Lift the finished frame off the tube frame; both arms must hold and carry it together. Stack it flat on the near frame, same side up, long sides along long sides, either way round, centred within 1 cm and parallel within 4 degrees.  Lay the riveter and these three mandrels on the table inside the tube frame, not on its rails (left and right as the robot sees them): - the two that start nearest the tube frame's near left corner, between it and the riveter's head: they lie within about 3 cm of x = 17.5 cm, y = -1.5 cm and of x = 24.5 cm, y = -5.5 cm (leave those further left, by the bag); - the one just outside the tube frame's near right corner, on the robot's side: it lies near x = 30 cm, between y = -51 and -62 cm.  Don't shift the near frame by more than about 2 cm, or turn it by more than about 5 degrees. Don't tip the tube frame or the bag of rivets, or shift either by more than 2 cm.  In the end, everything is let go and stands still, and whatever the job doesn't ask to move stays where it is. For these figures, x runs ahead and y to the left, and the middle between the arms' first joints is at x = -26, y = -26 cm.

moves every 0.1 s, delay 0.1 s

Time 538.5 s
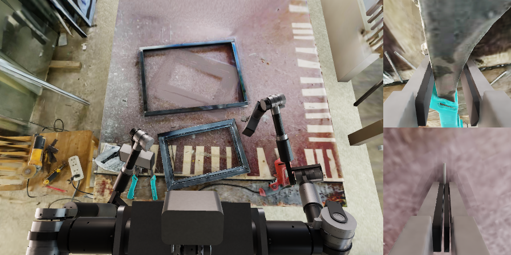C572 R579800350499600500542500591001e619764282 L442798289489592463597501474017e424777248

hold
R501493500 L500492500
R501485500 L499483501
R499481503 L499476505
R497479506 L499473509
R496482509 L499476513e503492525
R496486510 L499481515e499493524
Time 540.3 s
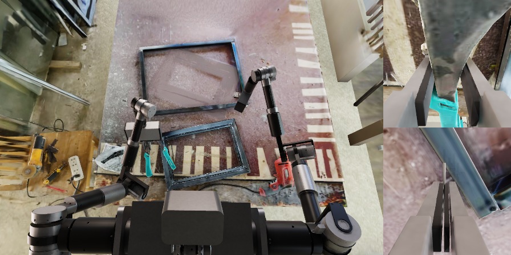C572 R568790381500600500543500590001e604746305 L455785318505592462599501514017e436765273

R482505538 L531499554500464500490
R488515524 L533498554500463500490
R493522511e483493502 L533498555500462500490e497482525
R498520503e488501498 L531498555500464500490e495484523
R498513499 L529499554500465500490
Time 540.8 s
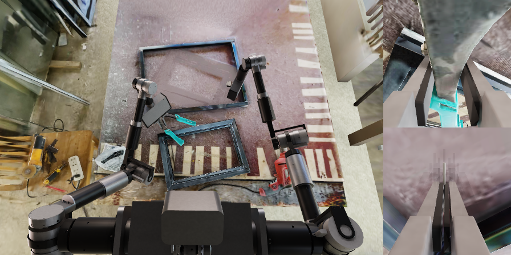C572 R561797396500600500543499590001e593733314 L472785347528593474565502576017e441753287

R499507499500500500515 L529500554500467500490
R500502500500500500515 L531499554500470500490e496481522
R500500500500500500505 L531498554500475500490e495475526
L528499553500479500490
R500489500 L526507548500488500490
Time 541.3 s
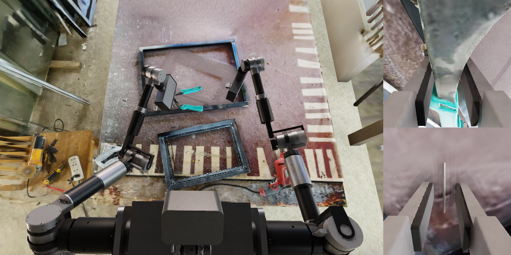C572 R561800396500600500543500590015e592733313 L488786377537593494513502599017e440742298

R500479500 L523516537
R502471499500500500505e497497501 L513520524e486471525
R505468497500500500505e497498500 L503525509e484488514
R509473493500500501520 L498522503
R515478490500500501519 L498513500
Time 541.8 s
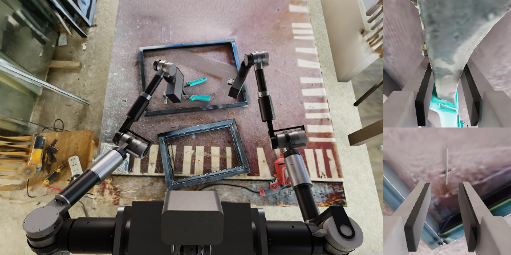C572 R562787395500600500543500590027e592733313 L496796391538593496506502600017e437728310

R526484484501501500530 L500505500500500500517
R533489479501501500525 L500502500500500500517e489500504
R539493474500500500524 L500500500500500500507e487500505
R542493471500500500519 L498502500
R532496479e517517486
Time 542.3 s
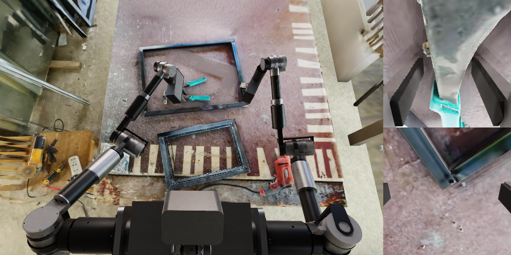C572 R578779384500600500543500590080e603741308 L496798392538592496507501600034e434728311

R522498487e508511491
R509499494 Le491500503
R502500498 Le491500503
L497501501
hold
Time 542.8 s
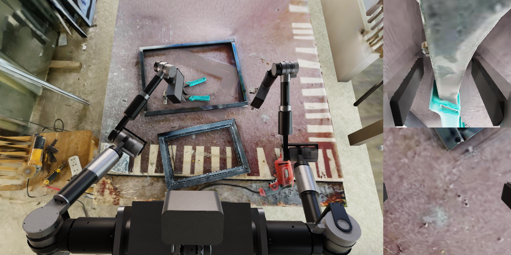C572 R586778379500600500543500590082e608746304 L496798392538592496507501600034e433727312

hold
hold
hold
hold
hold
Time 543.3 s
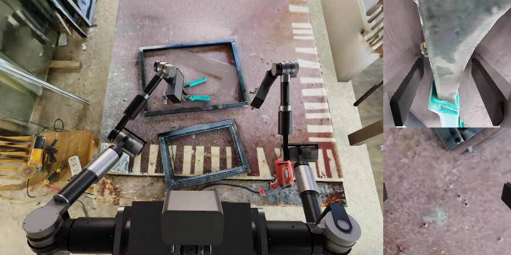C572 R586778379500600500543500590082e608746304 L496798392538592496507501600034e432727312

hold
L500487499
L500473500501501501500
L494470494502505502500
L489470487502509503500e481504503
L475485471504517506495e468520497
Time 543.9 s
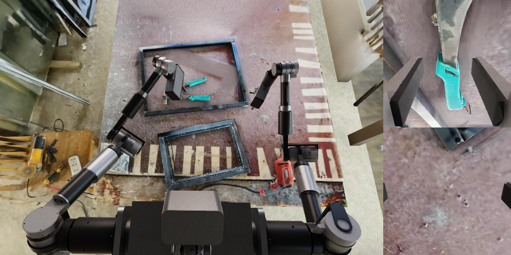C572 R586778379500600500543500590082e608746304 L495786390536593496512499599034e429728312

L460498457506523510495
L456504450506526511495
L457505450506528511500
L455504449507529511495
L455504448507528511495
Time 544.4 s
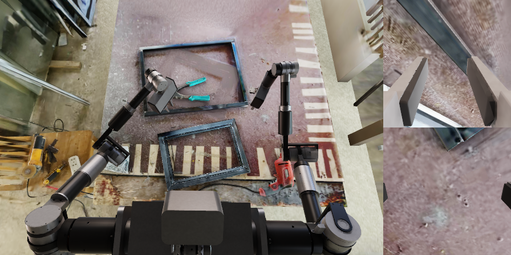C572 R586778379500600500543500590082e608746304 L475784366516599495556495583026e411742306

L457505450505524510500
L460505454504520508500
L473512469502511505500
L486517483501505502500
L494517493
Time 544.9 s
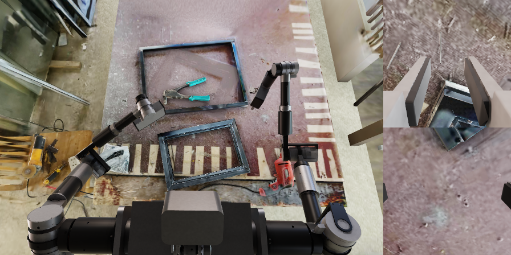C572 R586778379500600500543500590082e608746304 L457787345501600499581500558024e393751297

L497518498
L499515499
L499512499e503507493
L500508499e504507494
L501507499
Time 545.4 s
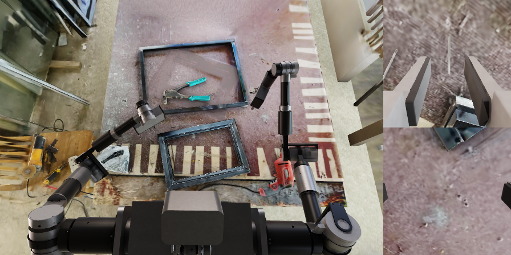C572 R586778379500600500543500590082e608746304 L456795343500600500582500557024e391754293

L500504500
hold
hold
hold
L500505500
L501509501
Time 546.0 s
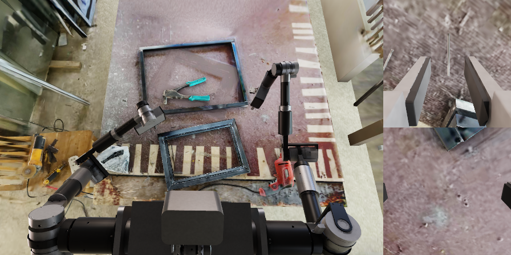C572 R586778379500600500543500590082e608746304 L456796343500600500582500557024e391755292

L500509500
L500508500
L500504500500500500477
L500501500500500500477
L500499500
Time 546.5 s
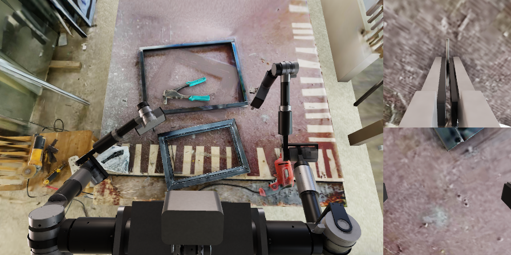C572 R586778379500600500543500590082e608746304 L456799344501600500582500557001e391756291

L499500500
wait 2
L500492500
L499485500
L500481503
L500478506e509495507
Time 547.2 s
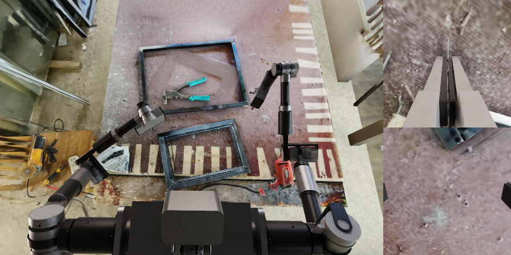C572 R586778379500600500543500590082e608746304 L456796343500600499582500557000e392755292

L500482509e509495507
L501486510
L500492506
L500497502
L500500500
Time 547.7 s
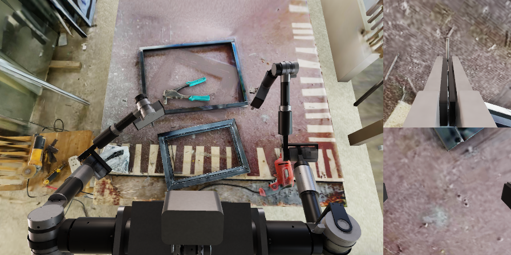C572 R586778379500600500543500590082e608746304 L456788347500600500582500557000e394752296

hold
L500500514
L499500528
L498498548
L497498563
L496497568
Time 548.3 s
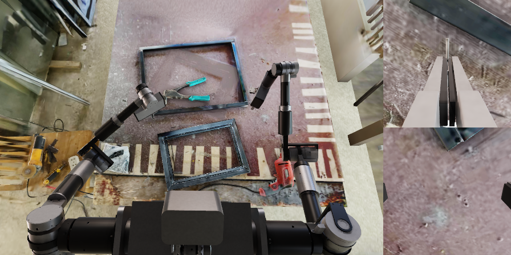C572 R586778379500600500543500590082e608746304 L455790362500600499582500557000e397746302

L497497567e526462529
L498501556e527466523
L500504543
L500513526
L500524512
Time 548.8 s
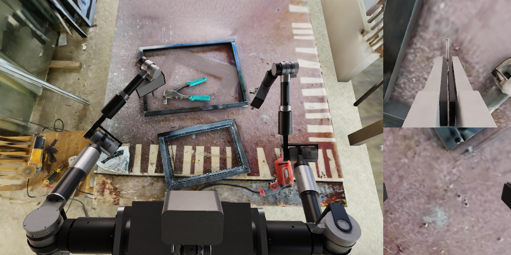C572 R586778379500600500543500590082e608746304 L453792391500600500582500557000e408729314

L501518505
L500513500
L500507500500500500515
L500503500500500500515
L500500500500500500505
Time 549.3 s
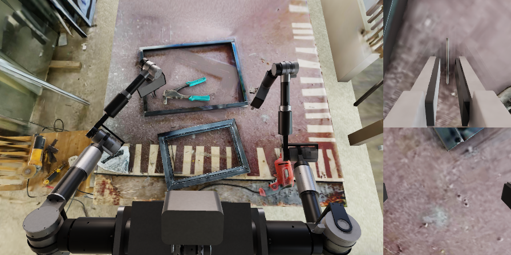C572 R586778379500600500543500590082e608746304 L453798393501600500582500558013e410728315

hold
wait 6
L500489499
L500478499
L499478488500503500500
L496481476500505500500
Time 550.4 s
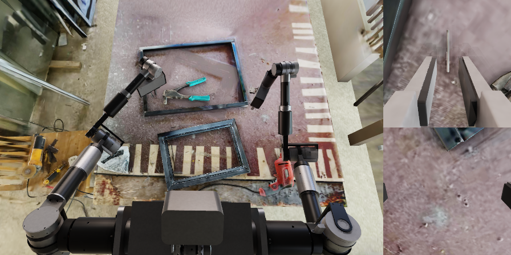C572 R586778379500600500543500590082e608746304 L453793392500600500583500556015e408729314

L495491459500510500500
L492501445500515500500
L491504438500518500500
L490502440500519500500
L491503438500519500506
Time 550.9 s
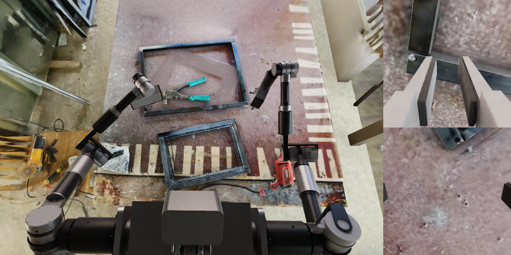C572 R586778379500600500543500590082e608746304 L450789367500600500594500534015e394743304

L491503440500518500506e479528469
L492504441499515500500e483527468
L494505444499512499500
L495510463500507500500
L496514480
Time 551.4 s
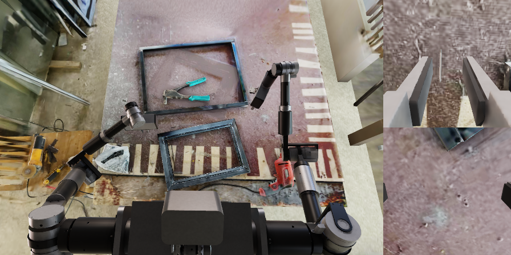C572 R586778379500600500543500590082e608746304 L447790337501600499600499507021e383755290

L498512492
L500511497
L500508499
L500507499
L500504500
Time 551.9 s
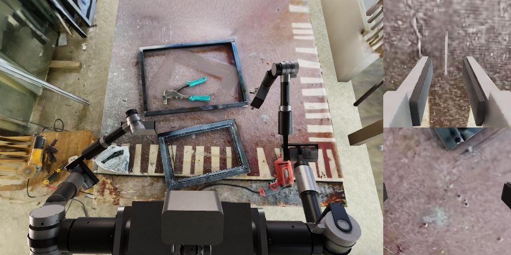C572 R586778379500600500543500590082e608746304 L446796333500600499600500506021e381757285

hold
hold
hold
L500504500
L500509500
L499509499
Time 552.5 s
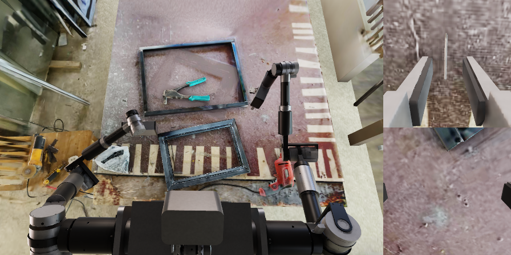C572 R586778379500600500543500590082e608746304 L446797333500600499600500506021e381758285

L499508499
L500504500500501500479
L500500500500501500479
L499500499
L499498499
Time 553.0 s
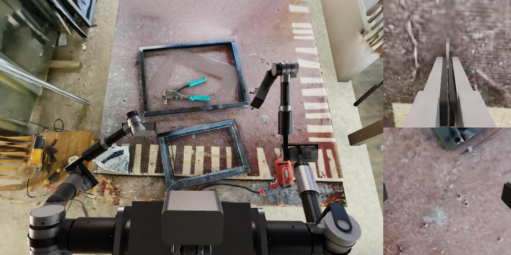C572 R586778379500600500543500590082e608746304 L446799333500600500600500506000e381758284

hold
L500492500
L500485500
L501481503e508498506
L502479507e510497508
L503482509
L503486510
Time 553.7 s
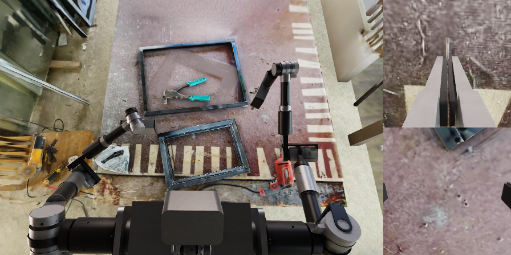C572 R586778379500600500543500590082e608746304 L446792334500600499600500505000e383757286

L502492506
L500498502
hold
hold
L503500513
L506500526
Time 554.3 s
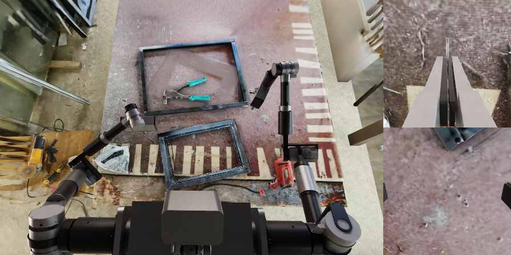C572 R586778379500600500543500590082e608746304 L447789337500600499600500505000e385755290

L510498547
L512499561
L513497566
L513497566
L511501554e529475524
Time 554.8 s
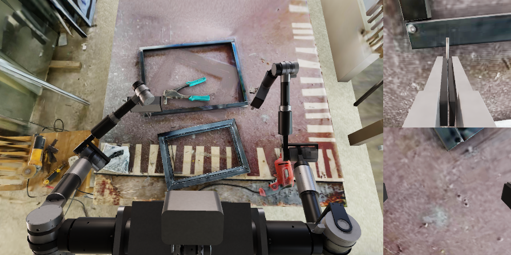C572 R586778379500600500543500590082e608746304 L452790364500600499600501505000e394744303

L508506542e526481516
L507515523
L503523511
L501519504
L500512501
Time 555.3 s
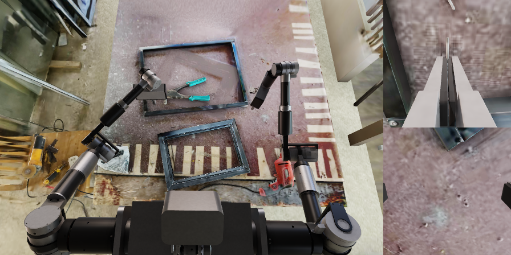C572 R586778379500600500543500590082e608746304 L455796381500600499600500506000e403737310

L500507500500500500515
L500502499500500500515
L500500500500500500505
hold
hold
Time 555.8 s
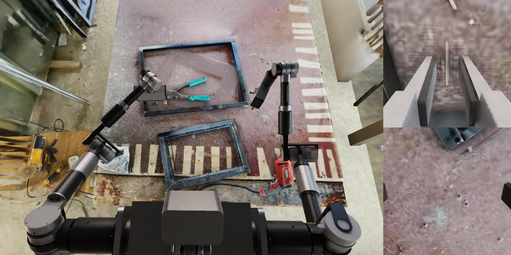C572 R586778379500600500543500590082e608746304 L455799381500600499600500506015e404737309

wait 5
L500489500
L500479500
L497472499
L493469497
L486473494500500500523
L481478491500500500523
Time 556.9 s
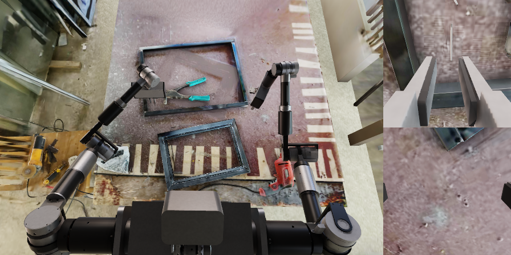C572 R586778379500600500543500590082e608746304 L453787379500600499600500505024e401736310

L472486486500500500530
L465490482501500500525
L459493479500499500524
L455493476500499500519
L466495483e478513483
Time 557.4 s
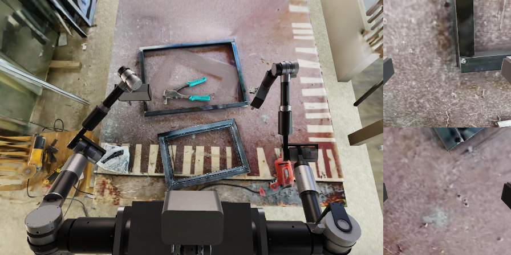C572 R586778379500600500543500590082e608746304 L436779370500600500600500505080e388739306

L478497488e487510488
L491500495
L497500499
hold
hold
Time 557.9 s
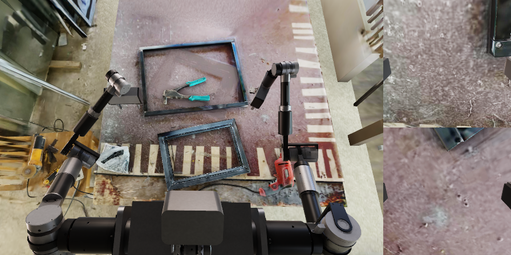C572 R586778379500600500543500590082e608746304 L428778366500600500600500506082e381742301

hold
hold
hold
hold
hold
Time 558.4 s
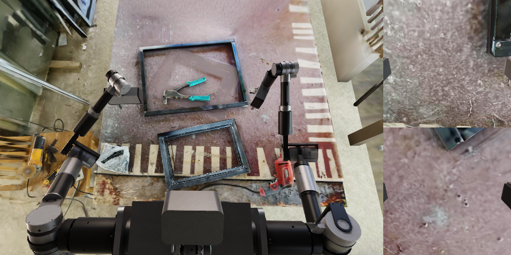C572 R586778379500600500543500590082e608746304 L428778366500600500600500506082e381742301

hold
hold
hold
hold
hold
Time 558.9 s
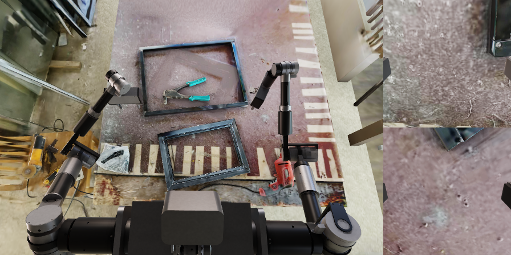C572 R586778379500600500543500590082e608746304 L428778366500600500600500506082e381742301

done
